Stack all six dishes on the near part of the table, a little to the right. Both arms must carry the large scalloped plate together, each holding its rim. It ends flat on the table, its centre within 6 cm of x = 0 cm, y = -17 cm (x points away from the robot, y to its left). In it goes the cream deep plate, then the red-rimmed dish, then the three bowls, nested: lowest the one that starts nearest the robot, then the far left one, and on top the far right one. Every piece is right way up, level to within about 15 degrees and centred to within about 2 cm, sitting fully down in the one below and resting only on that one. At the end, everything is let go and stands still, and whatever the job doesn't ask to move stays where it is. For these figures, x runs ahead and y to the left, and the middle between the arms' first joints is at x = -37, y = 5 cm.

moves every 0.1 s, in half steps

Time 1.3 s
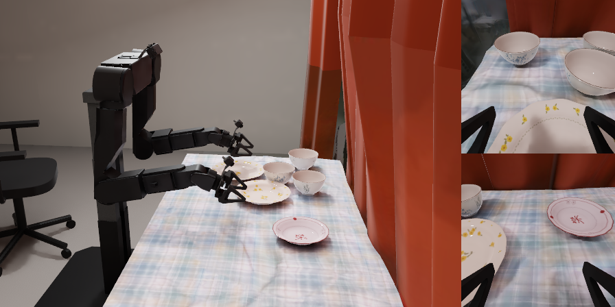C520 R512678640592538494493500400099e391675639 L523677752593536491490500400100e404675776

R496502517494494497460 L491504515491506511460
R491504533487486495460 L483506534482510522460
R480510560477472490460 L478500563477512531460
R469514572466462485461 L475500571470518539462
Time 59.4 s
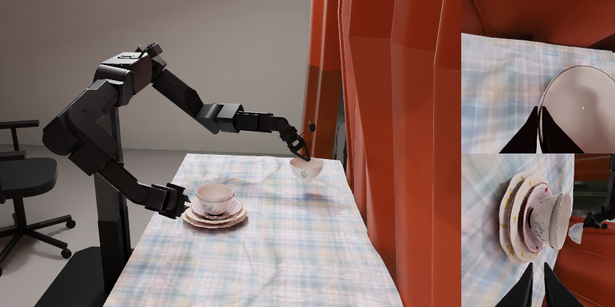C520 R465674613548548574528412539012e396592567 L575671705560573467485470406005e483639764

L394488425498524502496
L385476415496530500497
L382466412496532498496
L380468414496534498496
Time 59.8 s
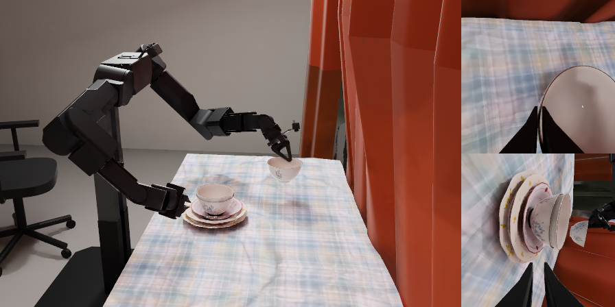C520 R465674613548548574528412539012e396592567 L554665690551574456468469411005e478645766

L379474414496536500496
L377480418496534502496
L377482416496534502496e473532473
L377482414496536502497e472530467
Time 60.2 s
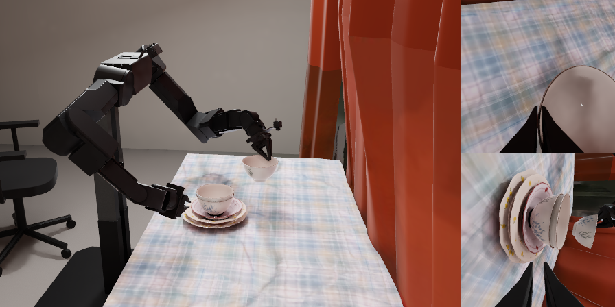C520 R465674613548548574528412539012e396592567 L536661679542574448451470418005e475648765

L370488405492534505496
L369488403494532505496
L374508412496528504496
L381522418496524504496
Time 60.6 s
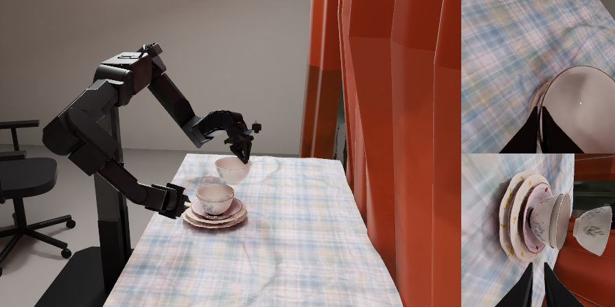C520 R465674613548548574528412539012e396592567 L513658662529574439435468431005e472652757

L405546439497516506496
L427560453496510504497e470526483
L457566476499504506496e478518498
L473568489503504508497
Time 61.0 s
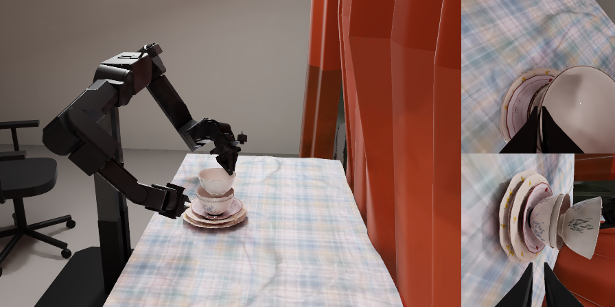C520 R465674613548548574528412539012e396592567 L500666652524572435429467438005e468656753

L484564498503500508496
L486558499503500508496
L486546499501500506497
L486542501501500506496
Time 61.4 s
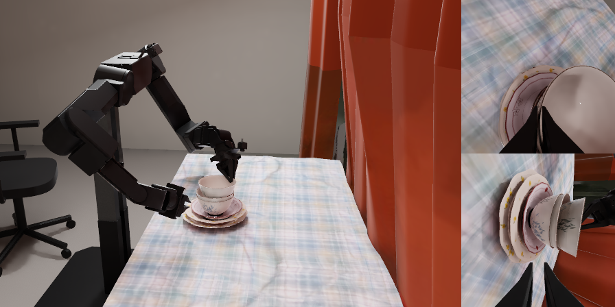C520 R465674613548548574528412539012e396592567 L500671651524572435430467437005e466657753

L484534502503500508496
L486526499503500508497
L486520497
L488520499
L488520499
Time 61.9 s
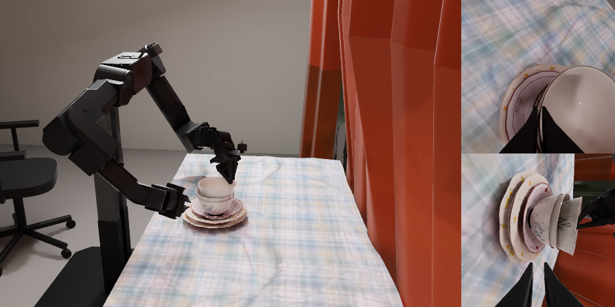C520 R465674613548548574528412539012e396592567 L500673651524572435430466437005e465658754

L486520499501500506496
L488516499
L492512499
hold
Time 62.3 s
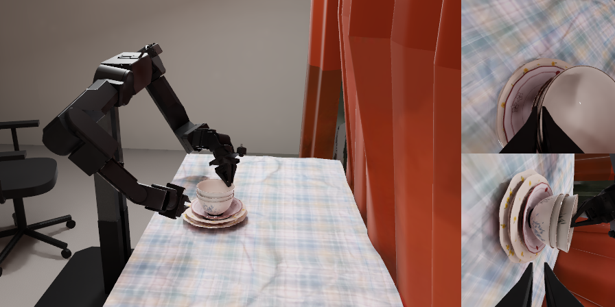C520 R465674613548548574528412539012e396592567 L499676652522573436431465437005e464658754

hold
hold
L500500500500500500514
L500500500500500500510
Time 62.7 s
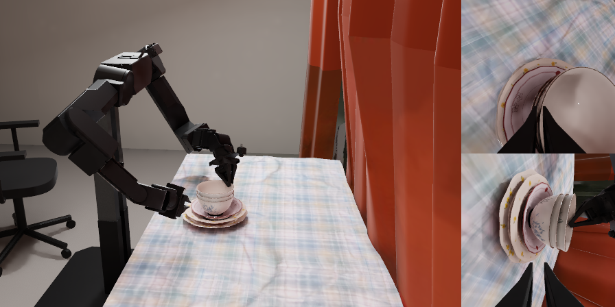C520 R465674613548548574528412539012e396592567 L499676652522573435431465437011e464658754

L500500500500500500507
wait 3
L498494502
L501488506
L501478508
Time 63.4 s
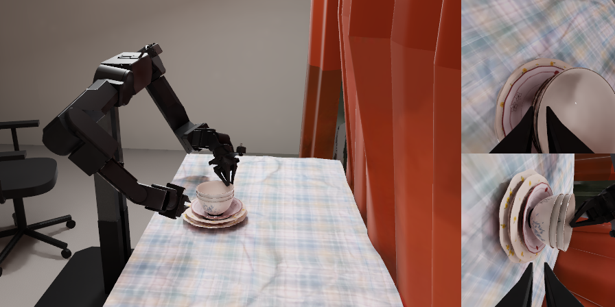C520 R465674613548548574528412539012e396592567 L498675652521573435430465437014e464658754

L501472510
L504464518
L506458523
L512446537
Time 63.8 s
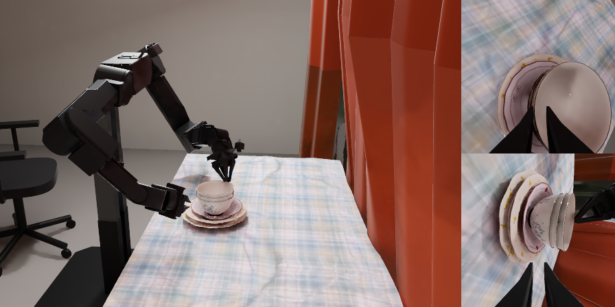C520 R465674613548548574528412539012e396592567 L496671655519574436430464438014e465658757

L517442548
L521442562497498494500
L517444567497498494500
L516450557497498494500
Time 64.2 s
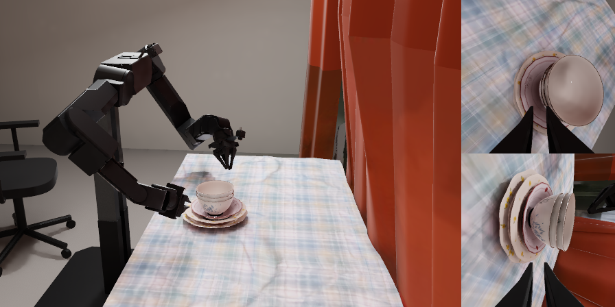C520 R465674613548548574528412539012e396592567 L497664667520574436431464437014e466657765

L514458543497500494500e521476544
L510470521e521480524
L513480513501500492500
L504490500
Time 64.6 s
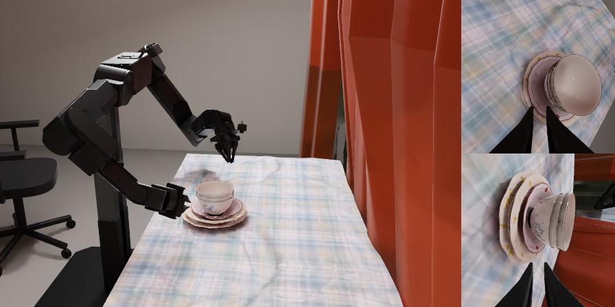C520 R465674613548548574528412539012e396592567 L499660671520573435431464437014e468654770

L504490498
L504490498
L504490500
L504492500
L504494500
hold
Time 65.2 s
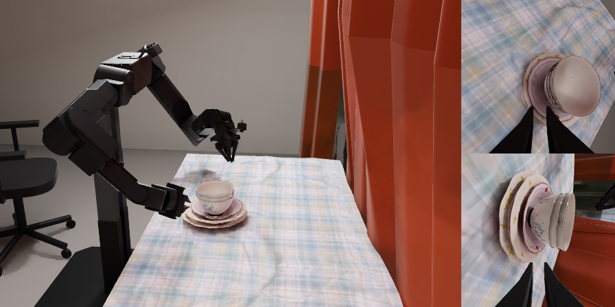C520 R465674613548548574528412539012e396592567 L499659671521573435430465438014e468654770

hold
hold
hold
hold
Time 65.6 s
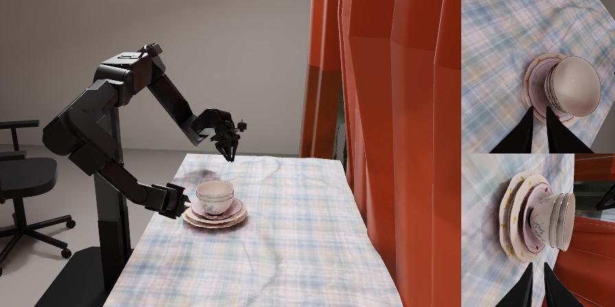C520 R465674613548548574528412539012e396592567 L499659671521573435430465438014e469654770

hold
hold
hold
hold
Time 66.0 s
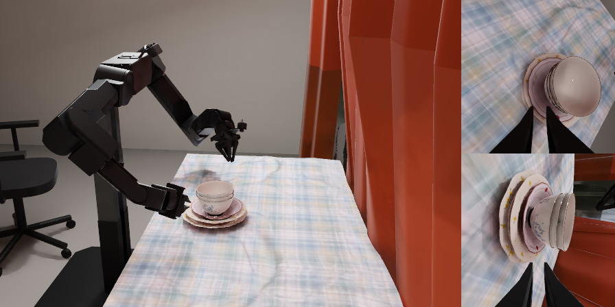C520 R465674613548548574528412539012e396592567 L499659671521573435430465438014e469654770

hold
hold
hold
hold
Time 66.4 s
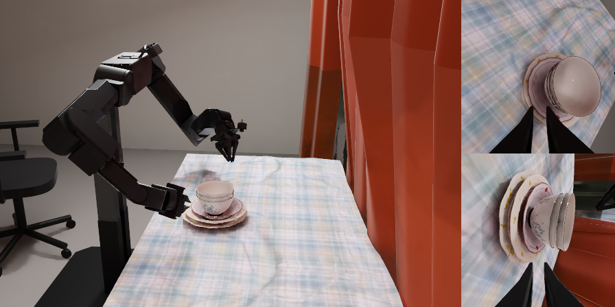C520 R465674613548548574528412539012e396592567 L499659671521573435430465438014e469654770

done
